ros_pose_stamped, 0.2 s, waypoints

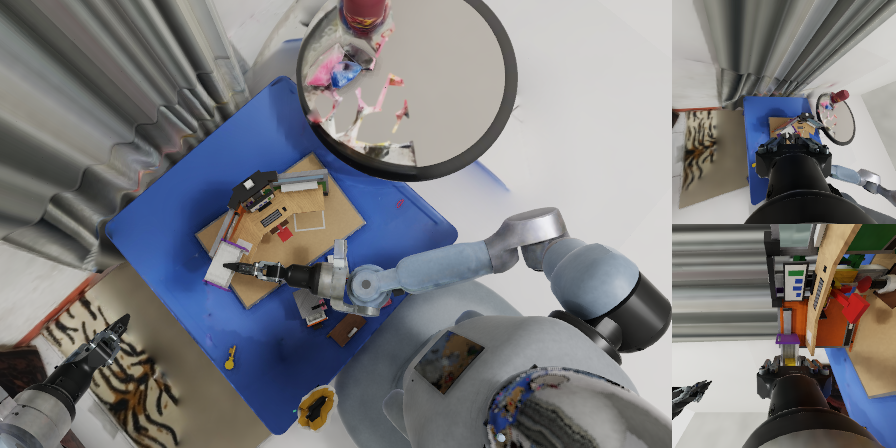R 483 141 188, 82 58 1, 0 1 -100, 40. L 491 291 471, 28 -51 -82, -26 -86 44, 16. Camera 267 52 1304, 10 -11 -99, -73 -69 0
right_pose: {position: {x: 0.4826, y: 0.1405, z: 0.1880}, orientation: {x: -0.624, y: 0.326, z: -0.323, w: 0.632}}
right_gripper: {position: 0.0399}
left_pose: {position: {x: 0.4906, y: 0.2914, z: 0.4712}, orientation: {x: 0.949, y: -0.092, z: 0.169, w: 0.251}}
left_gripper: {position: 0.0157}

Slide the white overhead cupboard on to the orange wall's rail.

right_pose: {position: {x: 0.4874, y: 0.1296, z: 0.1881}, orientation: {x: -0.627, y: 0.320, z: -0.327, w: 0.631}}
right_gripper: {position: 0.0000}
left_pose: {position: {x: 0.4902, y: 0.2914, z: 0.4715}, orientation: {x: 0.950, y: -0.092, z: 0.167, w: 0.248}}
